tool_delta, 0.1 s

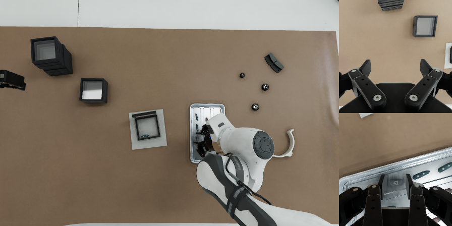R 137 864 30, -34 94 8, 27 2 96, 35. L -414 571 155, 1 100 3, 100 -1 0, 88. Camera 886, 3 99 15, 100 -3 0

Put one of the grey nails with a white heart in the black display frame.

R499501506499500500499
